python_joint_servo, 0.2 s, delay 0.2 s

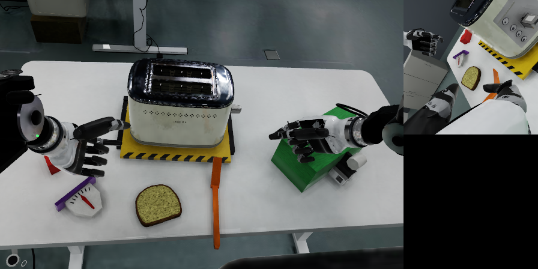R joints 88 -41 -3 109 6 -33 -36, 403 -59 168, 13 92 -36, 54 -37 -75, 31, tips 22 129 185, 25 178 204, 3 129 154, -17 138 147, -37 148 142. L joints -117 67 40 -103 -33 13 39, 396 240 183, 44 -84 -30, 3 35 -94, 45, tips -27 98 198, -31 176 207, -4 124 152, 14 136 145, 32 148 139. Camera -3 196 690, 62 -16 -77, -11 -99 12
right.servo_j([1.542, -0.714, -0.045, 1.896, 0.096, -0.579, -0.622])
right.gripper.move(0.031)
right.move_thumb(0.022, 0.129, 0.185)
right.move_index(0.025, 0.178, 0.204)
right.move_middle(0.003, 0.129, 0.154)
right.move_ring(-0.017, 0.138, 0.147)
right.move_little(-0.037, 0.148, 0.142)
left.servo_j([-2.038, 1.173, 0.691, -1.796, -0.580, 0.230, 0.675])
left.gripper.move(0.045)
left.move_thumb(-0.027, 0.098, 0.198)
left.move_index(-0.031, 0.176, 0.207)
left.move_middle(-0.004, 0.124, 0.152)
left.move_ring(0.014, 0.136, 0.145)
left.move_little(0.032, 0.148, 0.139)

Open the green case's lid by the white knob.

right.servo_j([1.632, -1.064, -0.288, 2.007, -0.131, -0.445, -0.467])
right.gripper.move(0.046)
right.move_thumb(0.023, 0.126, 0.186)
right.move_index(0.027, 0.182, 0.204)
left.gripper.move(0.044)
